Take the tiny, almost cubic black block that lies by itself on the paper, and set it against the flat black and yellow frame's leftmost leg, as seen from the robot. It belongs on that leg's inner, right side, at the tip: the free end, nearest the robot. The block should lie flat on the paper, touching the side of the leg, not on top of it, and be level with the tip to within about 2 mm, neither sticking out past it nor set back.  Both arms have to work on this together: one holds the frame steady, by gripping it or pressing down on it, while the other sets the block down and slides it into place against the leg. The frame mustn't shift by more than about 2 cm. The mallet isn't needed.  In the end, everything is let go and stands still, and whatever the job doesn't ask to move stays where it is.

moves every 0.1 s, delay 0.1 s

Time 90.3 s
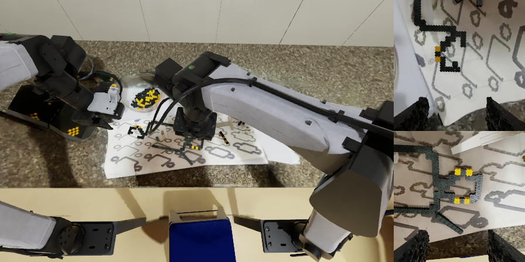C566 R504623301498600501599502484049 L443623311534594494483500401050

R498499501 L501498501
R499499501
R499499501
R498499501
R498499501
R499499501
R499499501
R499499501
R495504505500500500481 L505507499500500502495
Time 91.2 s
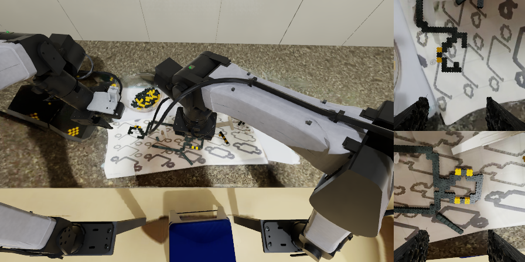C566 R504623301498600501599502484049 L443622311534594495483501402050

R491510508500501500481 L510514498500500504495
R486520512499501499471 L516526497501500507494
R485530513498502497481 L515534497501498509494
R487537512497502496490 L510535500502497511494
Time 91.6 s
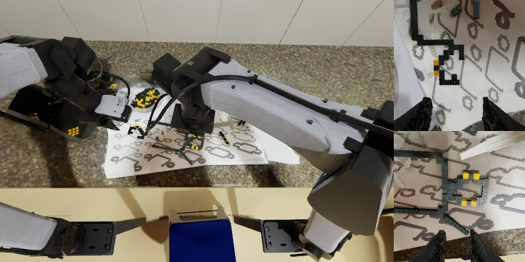C566 R502622303496600503599504484017 L449625309533594492479500402043

R491537508497502496487 L503532506504496509494
R492531507498502498487 L498530508504495507494
R491527507 L495530507502495506494
R491526507 L495528506502496505494
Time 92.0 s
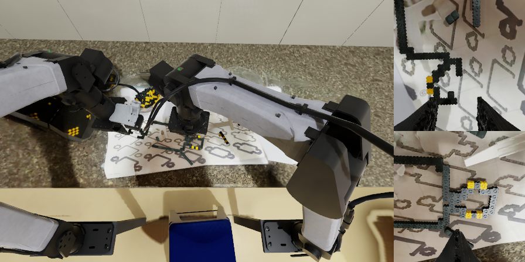C566 R500629304500600500599500484000 L452631308529596494479500402034

R492526506499503499500 L496526505501497505494
R494526505498503498500 L495527503500497505494
R495526504498503498500 L494527503499497505494
R495526504499502499500 L493529502498497505494
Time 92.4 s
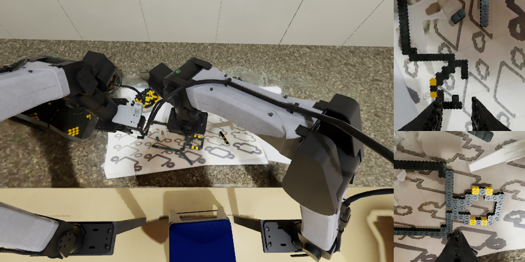C566 R500631305500600499599500484000 L453633309528596497479503402026

R495525504 L493531501498497505494
R496525503 L492530500498497505500
R499525501498502498500 L492526500498497505500
R500525499497502497500 L493523500498497505500
